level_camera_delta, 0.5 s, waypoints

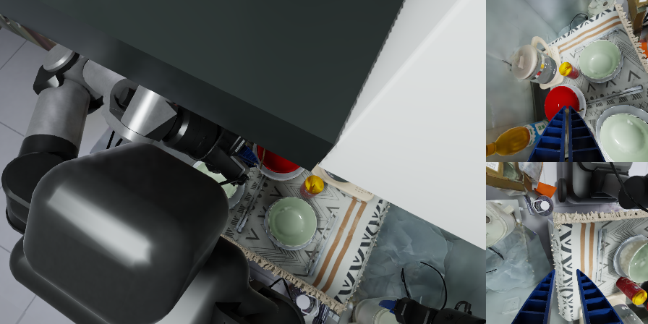R 360 786 -130, -24 97 8, -83 -25 49, 29. L 22 651 202, 67 74 -10, -59 44 -68, 3. Camera 963, 0 96 30, 100 0 0

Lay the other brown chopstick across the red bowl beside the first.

R500500500500500500501 L552604496539534512497
